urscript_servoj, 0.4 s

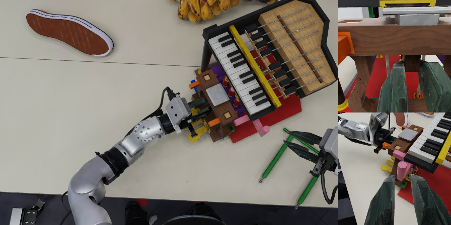R joints 0 -82 -48 -10 59 47 72, 245 -213 262, 51 76 -40, 83 -55 3, 17. L joints -64 37 -70 18 -69 -18 -19, 363 -70 153, 41 -91 5, -91 -41 1, 14. Camera 87 38 933, 31 0 -95, -2 -100 0
servoj([0.0023, -1.4288, -0.8312, -0.1741, 1.0278, 0.8284, 1.2598]) # right
rq_move(202) # right
servoj([-1.1172, 0.6510, -1.2223, 0.3182, -1.1989, -0.3206, -0.3294]) # left
rq_move(211) # left

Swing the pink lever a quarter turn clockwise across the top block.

rq_move(206) # right
servoj([-1.1476, 0.6123, -1.2226, 0.3548, -1.2055, -0.2921, -0.3249]) # left
rq_move(255) # left
